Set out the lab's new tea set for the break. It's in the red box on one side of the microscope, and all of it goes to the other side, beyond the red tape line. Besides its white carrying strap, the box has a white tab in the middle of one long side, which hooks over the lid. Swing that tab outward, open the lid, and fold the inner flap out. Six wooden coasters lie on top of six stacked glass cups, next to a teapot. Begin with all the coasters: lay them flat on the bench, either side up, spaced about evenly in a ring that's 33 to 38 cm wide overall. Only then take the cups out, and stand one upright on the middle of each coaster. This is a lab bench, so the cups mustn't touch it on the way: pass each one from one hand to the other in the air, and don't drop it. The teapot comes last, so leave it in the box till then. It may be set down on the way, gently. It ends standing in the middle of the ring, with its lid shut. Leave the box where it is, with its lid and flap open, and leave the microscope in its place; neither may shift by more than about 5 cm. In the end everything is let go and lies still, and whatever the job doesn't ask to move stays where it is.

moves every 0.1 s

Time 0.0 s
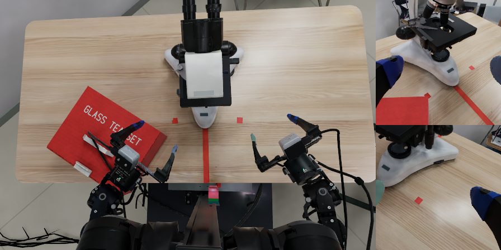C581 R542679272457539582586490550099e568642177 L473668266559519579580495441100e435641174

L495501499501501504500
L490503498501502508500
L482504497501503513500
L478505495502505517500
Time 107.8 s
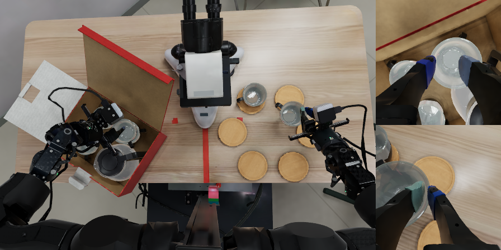C581 R574706289478559578596500527005e588633213 L437698276537588530557504418027e409621216

R513503508500506500495e495509499 L491503502501495499500
R511503506500505500495 L492503501500496500500
R507505501499503500495 L494502501
R505503502500503500495 L495501502500498500500
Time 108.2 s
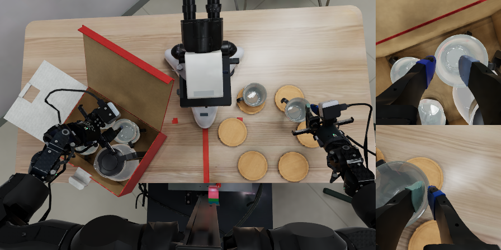C581 R578707291483559579598499521005e587635213 L435698276537588532560504420027e409621216

R506502503500503500495 L494501502500497500500
R506502503500503501495 L494502502500497500500
R507502503499503500495 L495502502500497499500
R506501505500503500495 L495502502500497499500
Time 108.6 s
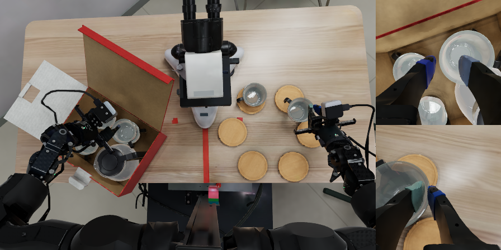C581 R580709291486560579598500517005e586636214 L433699277535588533563504422027e409621216

R503500504 L496501501
R501499503
R500498503
R500498503
R500498502
R500498502
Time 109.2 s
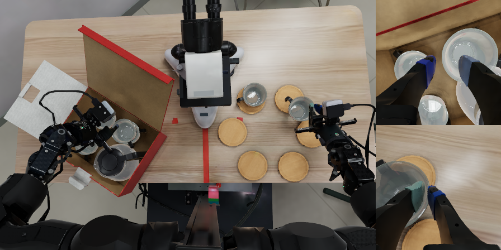C581 R581709291487559579599500516005e586637214 L432699277535588533564504423027e409622216

hold
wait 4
R499504510 L502507502
R498508520 L504514503501500501500
R496512527 L504518501
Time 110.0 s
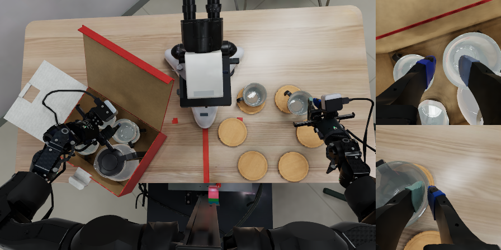C581 R580710297487558580599500515005e583640217 L433702278535587535564505423027e410624217

R497515528 L501518500
R498517519 L499516499
R500515510 L500513499
R502510502499500499514 L499507499500500501473
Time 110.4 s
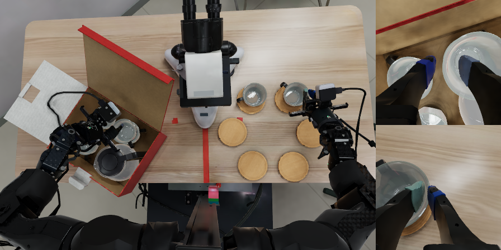C581 R579715304488558580599501515006e576646225 L433707278535587535564505423021e411627218

R501504499499500500513 L499503499500500501473
R500501498499499500510 L500501500500500500486
R499503497 L500501499499501500495
R500503497
